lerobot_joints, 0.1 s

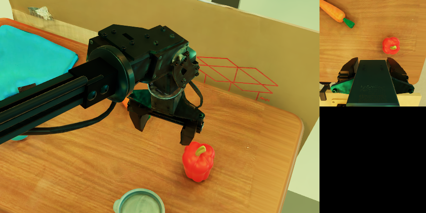R joints -20 7 12 1 70 -23, 302 -105 122, 3 1 -100, 3 -100 0, 56. Camera 42 -206 588, 51 21 -83, 38 -92 0
{"j1.pos": -20.1, "j2.pos": 6.5, "j3.pos": 11.7, "j4.pos": 1.4, "j5.pos": 69.7, "j6.pos": -22.6, "grip.pos": 100}

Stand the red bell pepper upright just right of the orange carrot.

{"j1.pos": -23.9, "j2.pos": 11.3, "j3.pos": 7.8, "j4.pos": 1.4, "j5.pos": 69.5, "j6.pos": -27.0, "grip.pos": 100}
